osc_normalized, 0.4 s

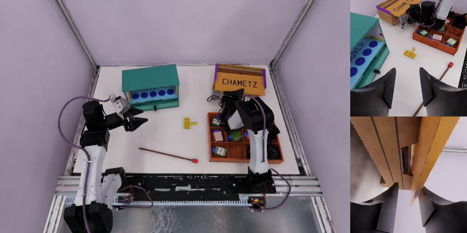R 485 -307 79, 93 -36 -6, 7 2 100, 36. L 236 185 262, 48 -87 -14, -87 -49 1, 43. Camera -159 29 954, 49 3 -87, 1 -100 -2

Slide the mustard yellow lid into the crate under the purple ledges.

[-0.227, 0.043, 0.065, 0.045, 0.089, 0.003, 0.19, 0.000, 0.000, 0.000, 0.000, 0.000, 0.000, 0.03]
